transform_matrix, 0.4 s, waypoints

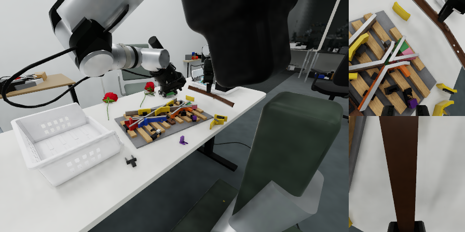R 261 -360 82, -18 26 -95, 34 -89 -30, 15. L 237 -37 180, 14 -70 -70, -70 -57 43, 23. Camera -295 509 447, 62 -62 -48, -70 -71 0
right matrix: 0.925 0.336 -0.177 0.261 0.373 -0.892 0.256 -0.360 -0.072 -0.302 -0.950 0.082; gripper: 0.015
left matrix: 0.700 -0.701 0.139 0.237 -0.433 -0.571 -0.698 -0.037 0.568 0.428 -0.703 0.180; gripper: 0.023

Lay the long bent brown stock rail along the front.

right matrix: 0.967 0.243 -0.079 0.266 0.244 -0.785 0.569 -0.306 0.076 -0.570 -0.818 0.103; gripper: 0.000
left matrix: 0.922 -0.387 -0.008 0.227 -0.230 -0.529 -0.817 -0.042 0.312 0.755 -0.577 0.178; gripper: 0.024
